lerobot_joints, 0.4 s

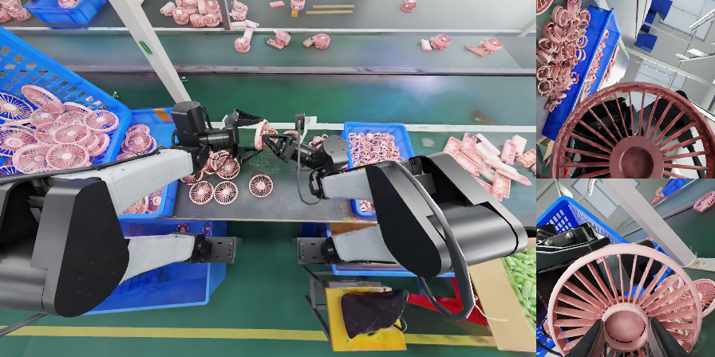R joints 13 97 24 79 -51 50, 320 -2 177, 44 90 6, 65 -27 -71, 25. L joints -4 88 39 23 68 -87, 328 27 173, 26 -95 -16, 39 -5 92, 98. Camera 50 -5 554, 35 0 -94, 1 -100 0
{"right_j1.pos": 13.1, "right_j2.pos": 97.1, "right_j3.pos": 23.6, "right_j4.pos": 79.2, "right_j5.pos": -50.8, "right_j6.pos": 50.1, "right_grip.pos": 26, "left_j1.pos": -4.4, "left_j2.pos": 88.4, "left_j3.pos": 39.4, "left_j4.pos": 23.3, "left_j5.pos": 68.2, "left_j6.pos": -87.4, "left_grip.pos": 99}

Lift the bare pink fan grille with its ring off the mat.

{"right_j1.pos": 13.1, "right_j2.pos": 97.2, "right_j3.pos": 23.6, "right_j4.pos": 79.2, "right_j5.pos": -51.0, "right_j6.pos": 50.1, "right_grip.pos": 0, "left_j1.pos": -5.1, "left_j2.pos": 88.4, "left_j3.pos": 40.0, "left_j4.pos": 23.0, "left_j5.pos": 68.2, "left_j6.pos": -87.2, "left_grip.pos": 100}
